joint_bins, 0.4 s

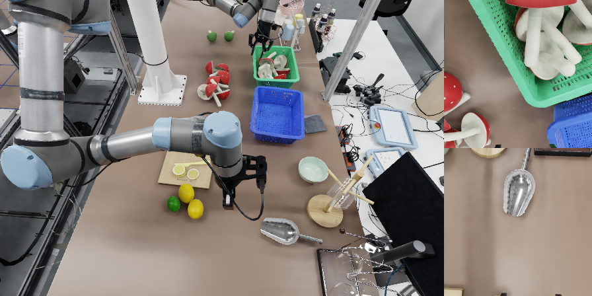R joints 101 -96 110 -107 131 -8, 434 -835 332, 10 -6 -99, -1 -100 5, 52. L joints -49 -139 -82 -103 -143 -130, 547 58 231, -18 -38 -91, 91 -42 0, 51. Camera 420 -1130 1011, -3 57 -82, 100 6 1

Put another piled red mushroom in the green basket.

128 128 128 128 128 128 150 129 128 126 130 129 127 150
